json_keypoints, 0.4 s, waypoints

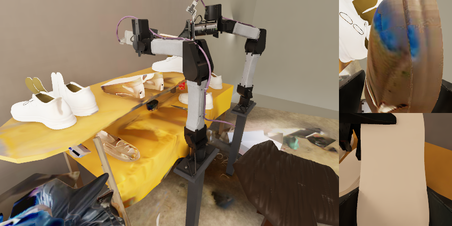R 304 33 492, 88 46 -12, 46 -89 -2, 69. L 395 91 484, 47 -88 -2, -13 -9 99, 72. Camera -270 870 615, 53 -71 -47, -80 -60 0
{"right": {"points": [198.3, -22.2, 506.5, 283.3, 72.6, 493.3, 324.4, -6.3, 491.6]}, "left": {"points": [337.9, 196.6, 485.8, 388.8, 86.9, 529.1, 400.8, 95.0, 438.6]}}

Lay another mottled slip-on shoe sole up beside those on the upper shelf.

{"right": {"points": [197.9, -21.3, 505.6, 292.0, 55.8, 492.3, 314.5, 13.0, 491.4]}, "left": {"points": [337.2, 196.1, 485.8, 387.2, 85.7, 536.5, 401.2, 95.3, 431.0]}}
